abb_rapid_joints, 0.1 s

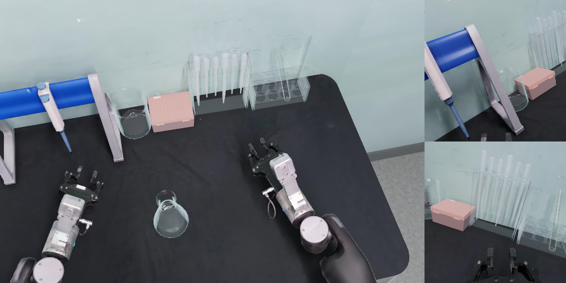R joints 13 30 -24 -79 22 -5 -2, 599 -217 106, 96 27 -10, 29 -94 17, 24. L joints -14 30 27 -80 -15 -1 1, 591 200 100, 94 -30 -16, -33 -89 -31, 28. Camera 88 -24 1103, 48 -7 -88, -15 -99 0
T_ROB_R: MoveAbsJ [12.5,29.9,-23.8,-79.4,22.5,-4.8,-1.6], vmax, fine, tool0;
T_ROB_R: g_MoveTo 23.7;
T_ROB_L: MoveAbsJ [-14.3,30.4,27.4,-79.8,-14.8,-1.2,0.8], vmax, fine, tool0;
T_ROB_L: g_MoveTo 28.4;

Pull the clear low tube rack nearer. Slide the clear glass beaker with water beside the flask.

T_ROB_R: MoveAbsJ [14.3,26.0,-21.5,-77.1,28.0,-2.4,-2.2], vmax, fine, tool0;
T_ROB_R: g_MoveTo 22.0;
T_ROB_L: MoveAbsJ [-18.4,26.9,29.3,-79.2,-13.8,3.9,1.6], vmax, fine, tool0;
T_ROB_L: g_MoveTo 28.1;
